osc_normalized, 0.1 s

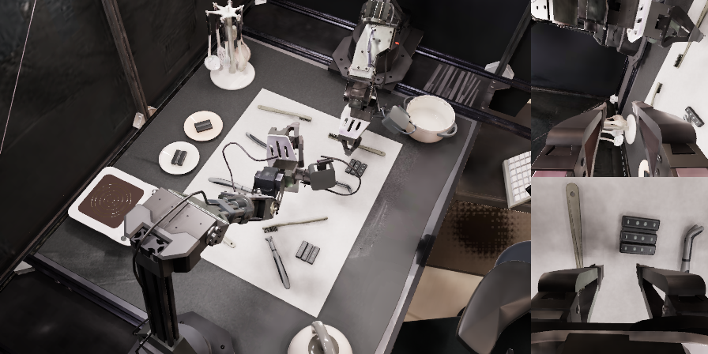R -75 -145 44, -10 9 -99, -9 99 10, 31. L 19 -32 167, 16 -97 -18, -27 13 -95, 28. Camera -244 589 989, 27 -49 -83, -88 -48 0

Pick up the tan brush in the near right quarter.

[0.014, -0.045, -0.002, 0.006, -0.023, 0.006, 0.06, 0.000, 0.000, 0.000, 0.000, 0.000, 0.000, 0.00]
